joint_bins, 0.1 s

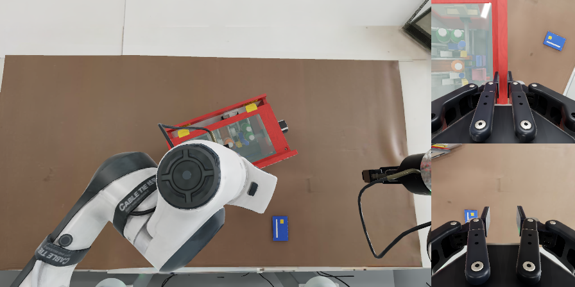R joints 25 -19 -18 -112 -6 94 7, 456 -364 338, -1 1 -100, 6 -100 -1, 37. L joints -38 5 -7 -93 -10 110 30, 460 -49 310, 2 -27 -96, -94 -34 8, 13. Camera 451 20 890, 14 -2 -99, 0 -100 2

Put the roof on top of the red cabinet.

128 128 128 128 128 128 128 106 128 128 128 128 128 128 128 1
